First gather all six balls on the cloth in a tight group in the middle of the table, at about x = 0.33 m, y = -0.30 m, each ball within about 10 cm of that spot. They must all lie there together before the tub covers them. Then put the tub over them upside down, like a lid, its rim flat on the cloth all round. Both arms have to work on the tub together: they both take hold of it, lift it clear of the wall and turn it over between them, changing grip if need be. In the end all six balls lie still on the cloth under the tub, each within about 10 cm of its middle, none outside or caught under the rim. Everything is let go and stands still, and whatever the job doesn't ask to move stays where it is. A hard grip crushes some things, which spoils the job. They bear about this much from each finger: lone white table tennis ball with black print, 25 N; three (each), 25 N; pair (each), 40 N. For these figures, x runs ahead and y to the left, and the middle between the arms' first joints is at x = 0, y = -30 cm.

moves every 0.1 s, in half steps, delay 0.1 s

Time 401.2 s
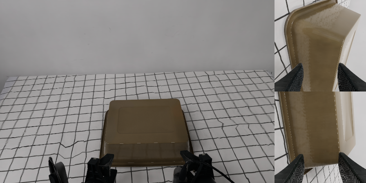C546 R529616299473546585507413549044 L481616298524546585495413548044

R518466499508496502500 L475466501506498499500
R513484499506496499500 L482484501
R509494499504496495500 L486494499
R506496499504498495500 L487498501
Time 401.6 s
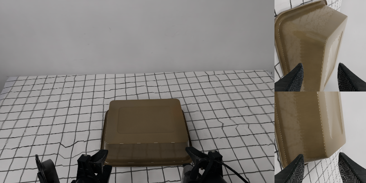C546 R530611299471543585509412547044 L479611298525543587494411546044

R506498499 L487498501
R504498500 L487500501
R505498501 L489500502
L494500501
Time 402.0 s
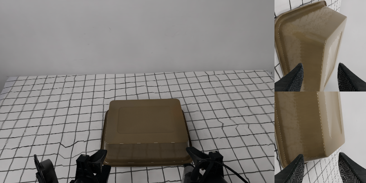C546 R531610299471542586508412546044 L478611298525543587494411545044

hold
hold
hold
hold
